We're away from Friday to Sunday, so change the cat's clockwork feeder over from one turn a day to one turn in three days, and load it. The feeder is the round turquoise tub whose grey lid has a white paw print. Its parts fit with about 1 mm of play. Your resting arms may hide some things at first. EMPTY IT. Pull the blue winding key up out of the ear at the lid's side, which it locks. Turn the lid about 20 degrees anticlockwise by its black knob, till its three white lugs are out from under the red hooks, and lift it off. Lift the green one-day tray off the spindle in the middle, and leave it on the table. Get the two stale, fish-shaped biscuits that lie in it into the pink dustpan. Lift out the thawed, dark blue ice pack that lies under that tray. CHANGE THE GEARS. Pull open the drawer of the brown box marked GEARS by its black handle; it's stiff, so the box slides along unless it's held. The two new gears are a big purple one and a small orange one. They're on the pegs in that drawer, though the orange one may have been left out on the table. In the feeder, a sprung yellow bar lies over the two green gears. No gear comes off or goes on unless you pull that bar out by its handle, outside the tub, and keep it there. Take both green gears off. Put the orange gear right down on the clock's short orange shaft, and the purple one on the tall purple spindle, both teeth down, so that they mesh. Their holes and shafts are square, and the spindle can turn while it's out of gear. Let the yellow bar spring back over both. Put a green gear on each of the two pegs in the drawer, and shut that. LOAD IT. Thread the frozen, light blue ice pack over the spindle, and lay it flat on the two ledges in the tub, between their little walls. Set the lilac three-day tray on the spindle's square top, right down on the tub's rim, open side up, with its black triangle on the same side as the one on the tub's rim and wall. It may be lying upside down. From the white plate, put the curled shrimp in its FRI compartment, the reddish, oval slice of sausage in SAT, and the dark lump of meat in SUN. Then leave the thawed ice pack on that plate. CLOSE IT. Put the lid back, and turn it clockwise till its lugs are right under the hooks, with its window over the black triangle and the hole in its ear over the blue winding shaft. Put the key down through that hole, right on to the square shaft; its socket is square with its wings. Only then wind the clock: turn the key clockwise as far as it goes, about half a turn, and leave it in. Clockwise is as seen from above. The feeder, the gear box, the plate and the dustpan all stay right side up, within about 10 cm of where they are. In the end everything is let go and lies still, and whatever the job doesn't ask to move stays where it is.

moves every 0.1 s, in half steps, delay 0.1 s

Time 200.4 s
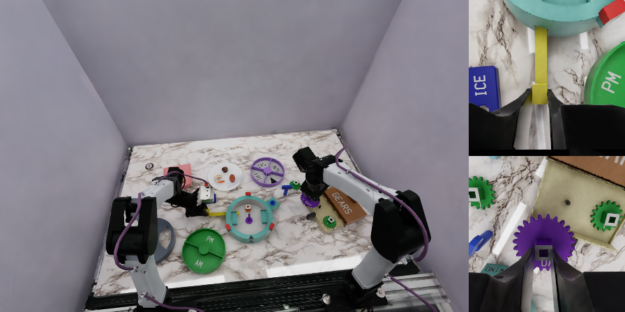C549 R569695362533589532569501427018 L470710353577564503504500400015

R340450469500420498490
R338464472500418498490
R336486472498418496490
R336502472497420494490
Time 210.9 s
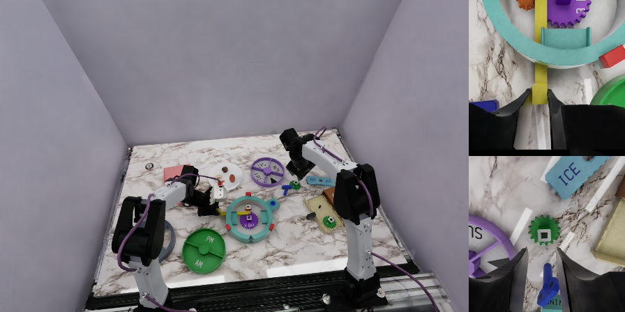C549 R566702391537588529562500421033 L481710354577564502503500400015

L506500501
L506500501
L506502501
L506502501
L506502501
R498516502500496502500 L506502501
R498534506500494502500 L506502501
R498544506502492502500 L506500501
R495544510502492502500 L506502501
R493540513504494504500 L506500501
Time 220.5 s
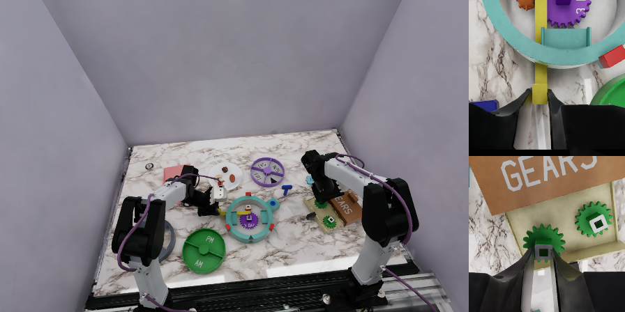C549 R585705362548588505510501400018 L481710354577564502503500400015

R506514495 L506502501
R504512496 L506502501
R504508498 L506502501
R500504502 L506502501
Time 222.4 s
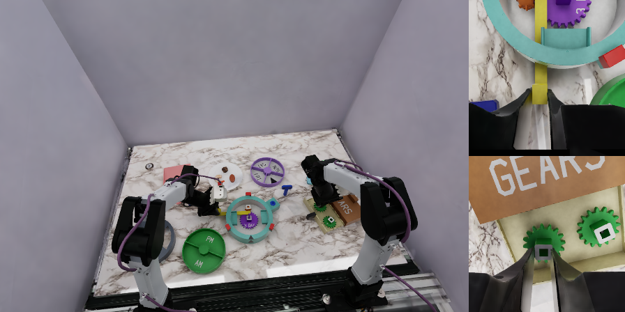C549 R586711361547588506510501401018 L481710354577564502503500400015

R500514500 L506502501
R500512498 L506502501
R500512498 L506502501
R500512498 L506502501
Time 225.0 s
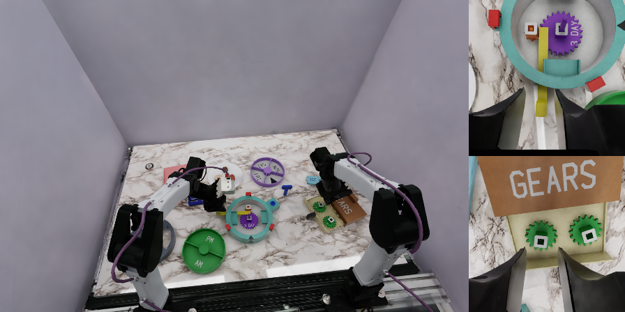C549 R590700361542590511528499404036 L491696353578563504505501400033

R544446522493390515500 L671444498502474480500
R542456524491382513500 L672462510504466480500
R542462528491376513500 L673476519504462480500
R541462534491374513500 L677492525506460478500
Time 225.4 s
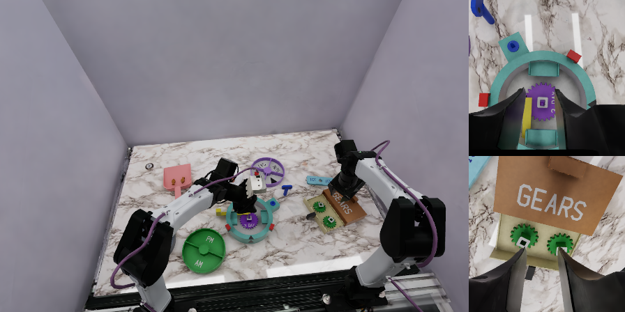C549 R599694360528594519566495425036 L520688347584555506508499400033

R543460540493372513500 L680510531504458478500
R545472540491374509500 L681516539508456479500
R546490530485372507500 L685508546512456475500
R546508522482376504500 L668512550516458475500
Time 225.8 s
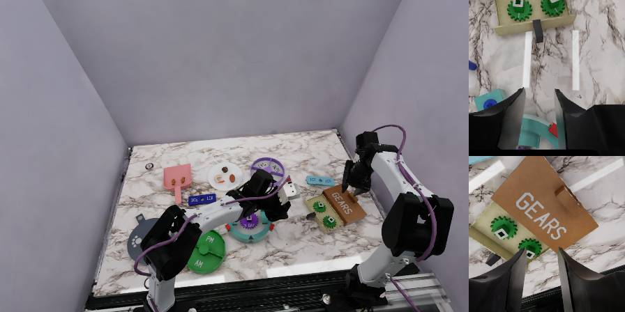C549 R608690364510597524595497470036 L548693344586550513517496402033

R550514522484378505500 L650524549516462475500
R537530519490406503500 L598536550514466481500
R521542516494432503500 L558540549513472485500
R505530512500458504500 L524516548513476489500
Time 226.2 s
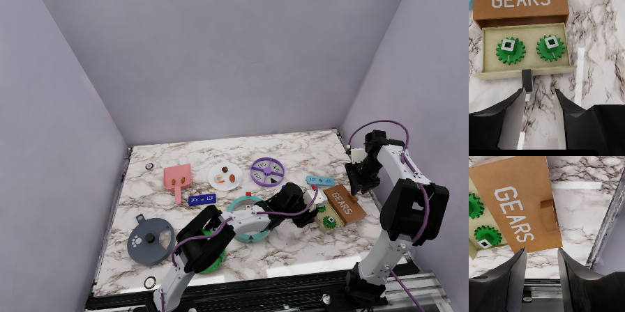C549 R616694366499599515598498519036 L570702344587544522526496404033

R497518514504476504500 L512490547515482489500
R495510514504488504500 L509474541515484489500
R495506514506494504500 L509472535513488489500
R495506514504496504500 L505476533511488491500
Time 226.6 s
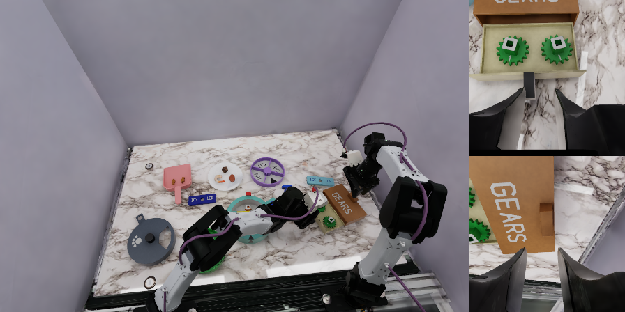C549 R617696366497599514595498532036 L572705346587543526530496405033

R495506514504498504500 L505480531511488493500
R495504512 L504484528510490495500
R497504508 L502488520506492497500
R498500506 L499498512
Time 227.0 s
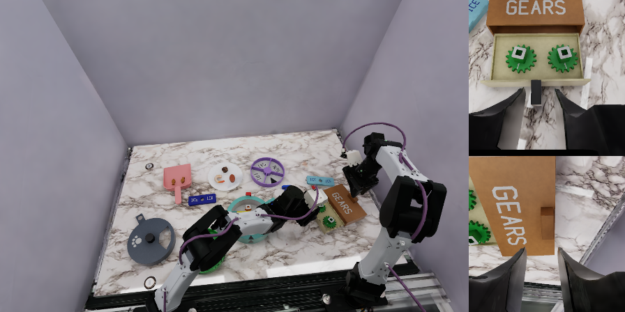C549 R616697366496599514594499533036 L573702348587538531534499406033

R500498504 L498506506
L496508502
L496508500
L496504500
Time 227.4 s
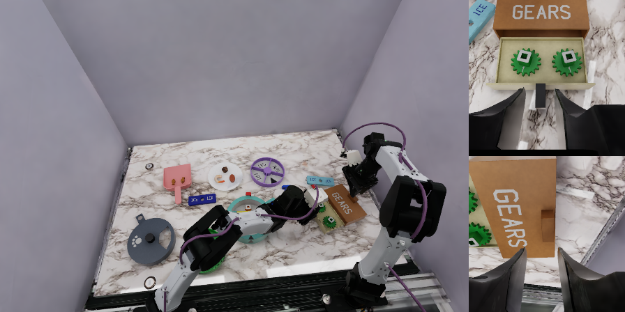C549 R616697367495599515594500533036 L573702350587538533535500406033

hold
hold
L498502496
L498502496
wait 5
R504512504502498500500 L496514500
R505528508504494500500 L496526502
R505538508504494502500 L496536502
R504548504500494502500 L496544500
R500548500 L494548499
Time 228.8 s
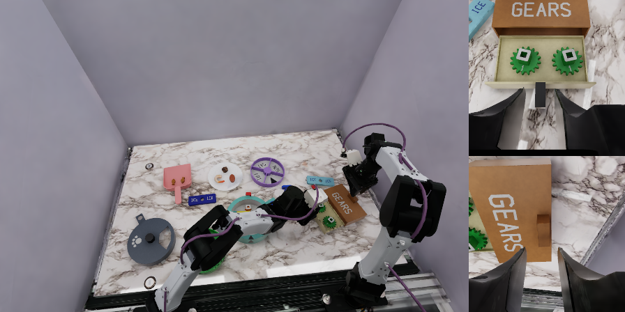C549 R617699368495598517594499534036 L573704350587538532535500406033

R498544500 L494544499
R496542496 L496538500
R497540494 L498536502
R495532494 L498528502
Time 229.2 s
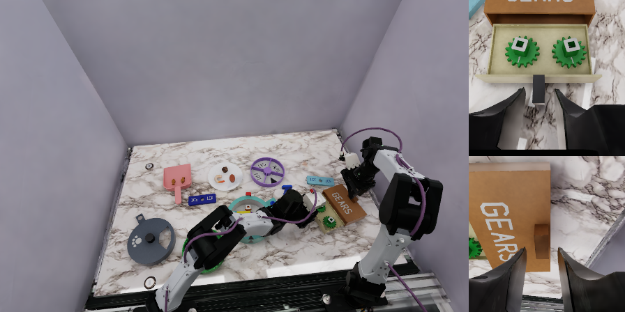C549 R617704369495599516594499535036 L573709349586539532535500406033

R496522496 L498522502
R496516498 L498514502
R496514496 L498508502
R495514494 L498508502
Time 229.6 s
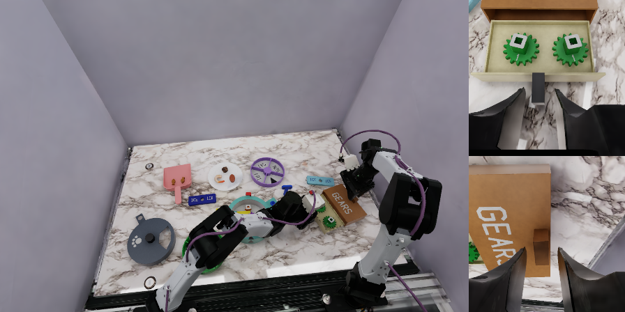C549 R617706369495598517594499535036 L573711349586539532535500406033

R495514492 L496508500
R495512492 L498504502
R497508494 L498502500
hold
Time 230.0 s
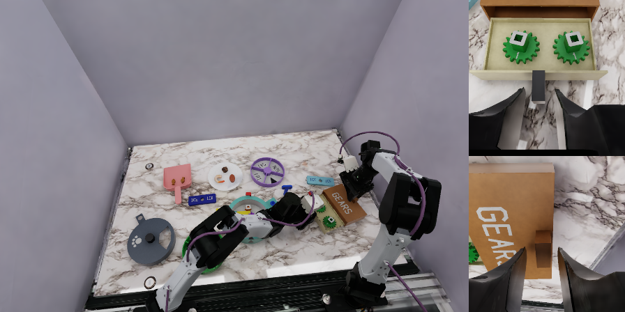C549 R617708368494599516593500536036 L572712349586538533535500406033

hold
hold
hold
R500500500500500502470 L500502498500500502472
R500500500500500502470 L500502498500500502472
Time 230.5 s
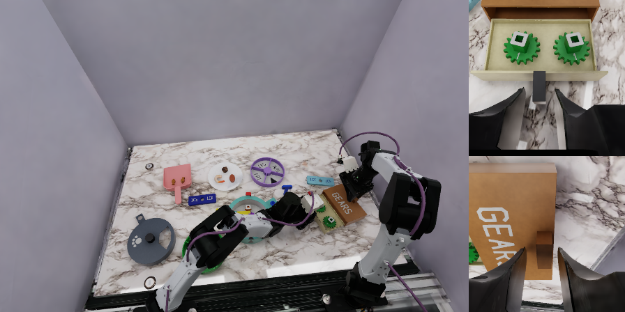C549 R617708368494599516593500536032 L572712349587538532535500406029

R500500500500500500478 L500500500500500502480
R500500500498500500491 L500502498500500502492
R500500500498500500491 L500500498500500502492
R500500500498500500491 L500502498500500502492
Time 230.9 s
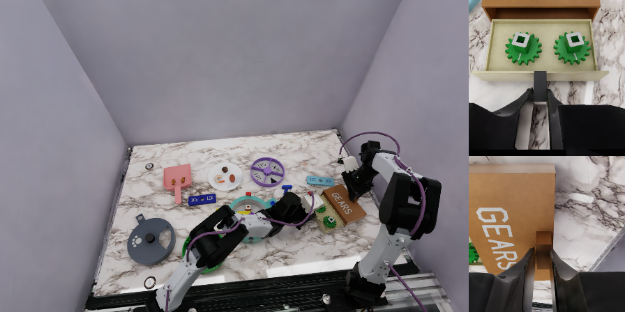C549 R617708368493598516593500536016 L572712350587538533535500406014

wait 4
R496500498 L517500507
R492500495 L535500515
R488498495 L552500522
R485498493 L560500525
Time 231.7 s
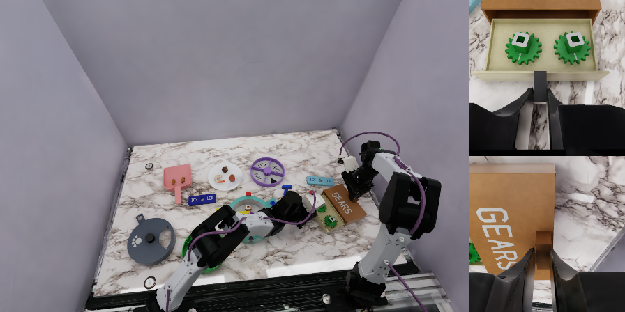C549 R617708368494598516594500535016 L575712351587538532535500406014

R489500491 L562500523
R489500491 L560500521
R489498491 L561500519
R489500491 L561500519
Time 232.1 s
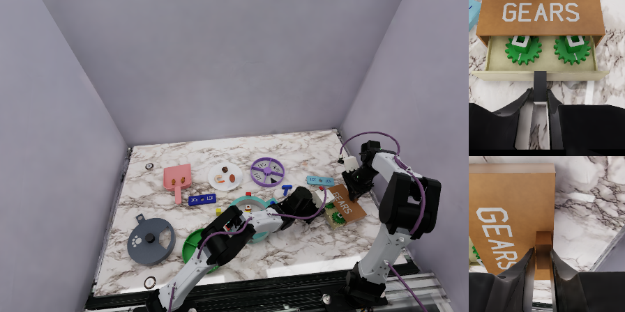C549 R617708368494598516594500534016 L584712355587538531534500406014

R489500491 L551500516
R489500491 L543500514
R489500491 L533502509
R489500491 L531502509
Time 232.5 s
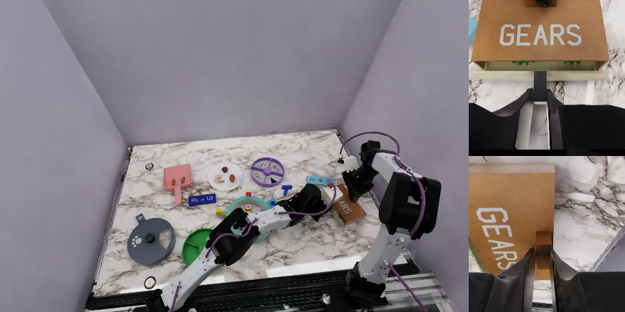C549 R617708368494598516594500534016 L591712357587538531534500406014

R491500493 L524502506
R490500495 L514502503
R489498493 L510502501
R489498493 L510500501
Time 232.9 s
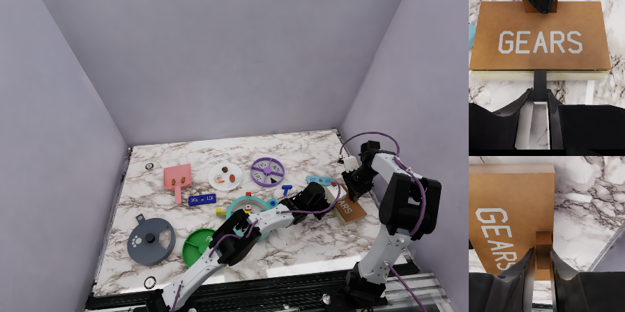C549 R617708368496598517594498534016 L594712358586540531534500406014

R489500493 L510502501
R489500493 L510502501
R489500493 L510500501
R489500493 L510500501
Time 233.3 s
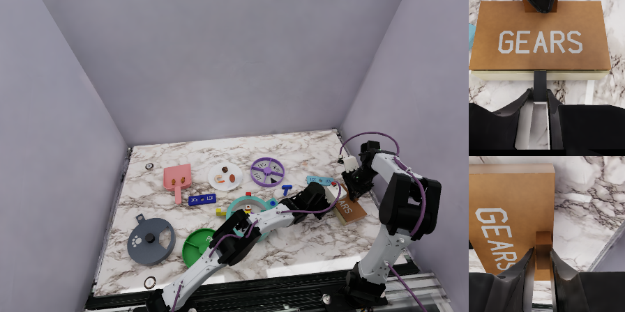C549 R617708368496598518594498534016 L594712358586540531534500406014

R489500493 L510500501
R489500493 L510500501
R489500493 L510500501
R489500493 L510500501
R489500493 L510500501
R489500493498498504535 L510500501
R489500493498498504535 L510500501
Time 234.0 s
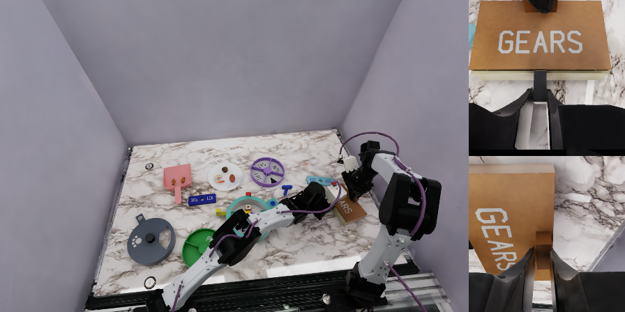C549 R617708368496598517594498535018 L594712358586540531534500406014

R490498495498500504530 L508500501
R511490509504504500500 L508500499
R513488511506506501500 L506500499
R511488511506506501500 L506500499
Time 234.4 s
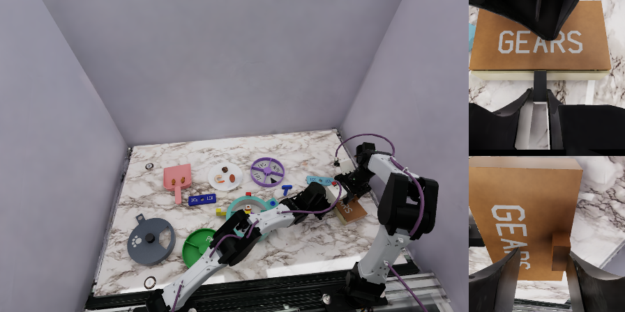C549 R614709366494599514593500538051 L594712359586540532535500406014

R509490511506504501500 L504500498
R507490509
R505490508
R503492508
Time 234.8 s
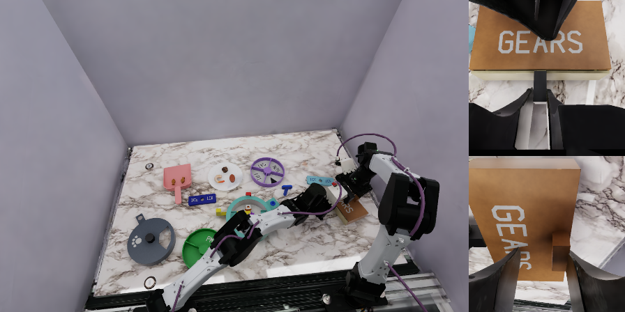C549 R615709367493599515593501537051 L595712359586538533536500407014

R503492508
R503494506
R503494506
R503496506
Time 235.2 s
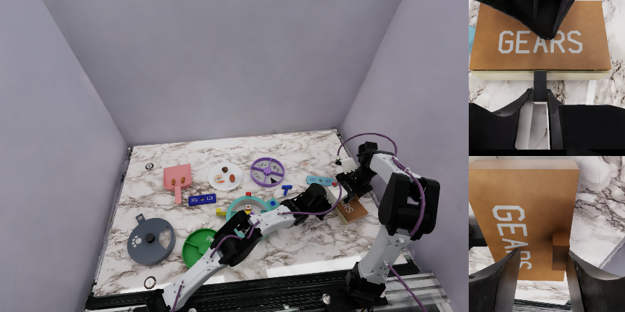C549 R615709367493599515593501536051 L595712359586538533536500407014

R504496504
R504496504
R502498502
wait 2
R504504500
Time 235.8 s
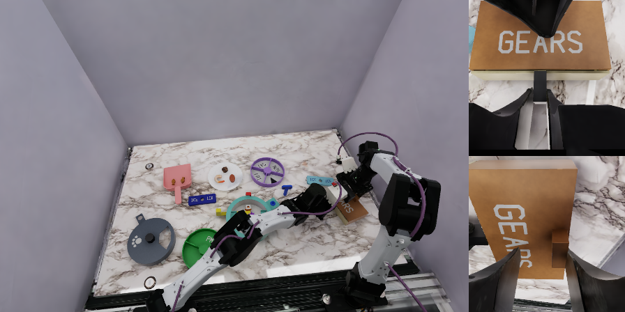C549 R615708367493598516593501536051 L595712359586538533536500407014

R502504500
R502504500
R502504500
R502504500
R502504500
R502504500
R502502500500500498509 L498500500498500500516
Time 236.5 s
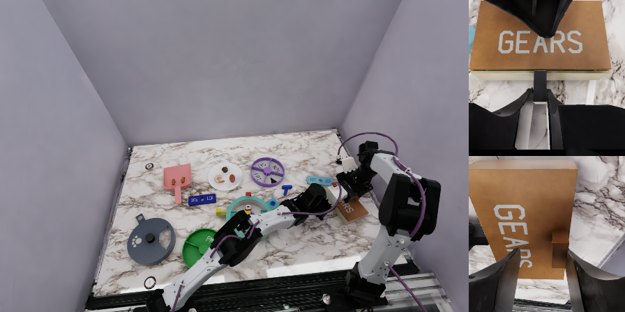C549 R615708367493598516593501536051 L595712359586538533536500407014

R504502500500500498509 L498502500498500500516
R502504500498500500507 L498500500498500500515
R502502498 L504488502
L506480504
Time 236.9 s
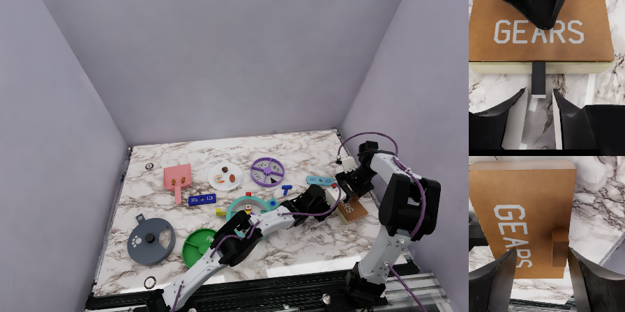C549 R615708367493598516593500536059 L594715358585541533536500407029

L506480504
L506480504
L496464502
L484450497
L472436494
L466414493504500494500
R500484498 L452384494507494493500
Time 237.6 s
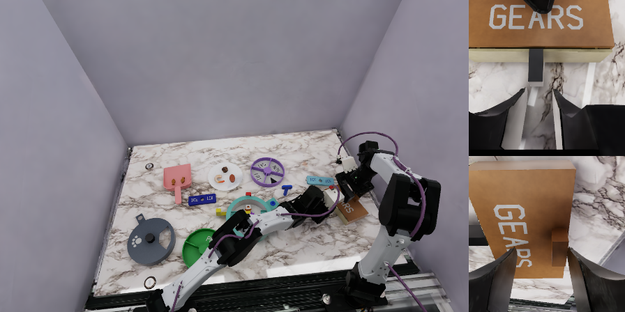C549 R615707367493598516593500536059 L591716356584544532536499407029

R500466498 L436372495507488493500
R498448500500496500500 L397374487504478498500
R494440501500494500500 L368378489502468502500
R472440520500468500500 L343392487499458506500
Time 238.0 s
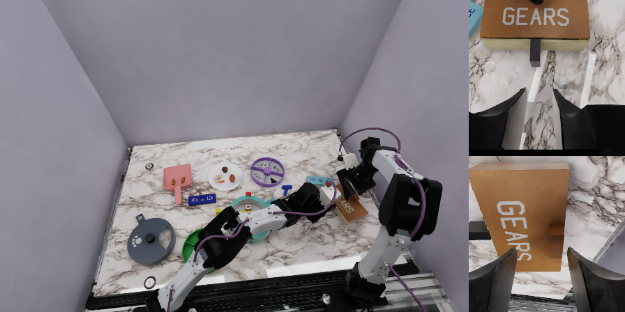C549 R615703369493598517593500536059 L580703351583545533538499407029

R450436542502444500500 L328406490497452510500
R433454563502416502500 L316428493493446513500
R418482569500400504500 L306450492489442517500
R414516565493392507500 L298468489484438521500
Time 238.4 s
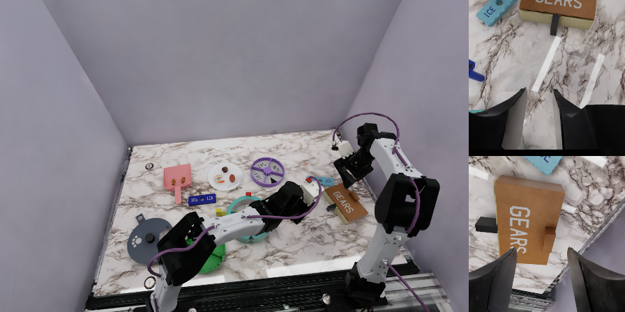C549 R610692378492598520582495557059 L557686345574548547553500415029

R418530563493388509500 L295480485480436522500
R420544566495390510500 L291488480478436522500
R420556566497392512500 L287494476476434522500
R436566543497416512500 L284502472474434524500
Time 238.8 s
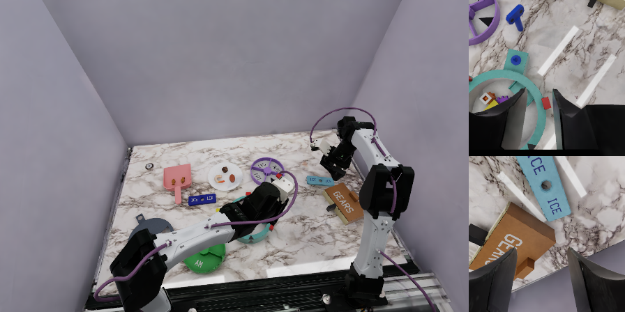C549 R600696391483598512544497590059 L530678341558556560573498432029

R452572524497438512500 L282506468472434524500
R472550502497464510500 L280512464468434523500
R480526498499480508500 L279518459466434523500
R484518495499488508500 L279522453464436523500
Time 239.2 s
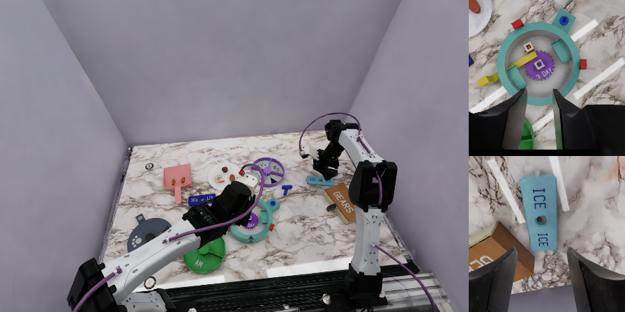C549 R594704396479598505516498599059 L502673337537564567589496455029

R485516493497494508500 L282524448464438521500
R485516491497496508500 L282526444462440519500
R485514491495496508500 L286526438460442517500
R487512491497498508500 L295526435459446513500
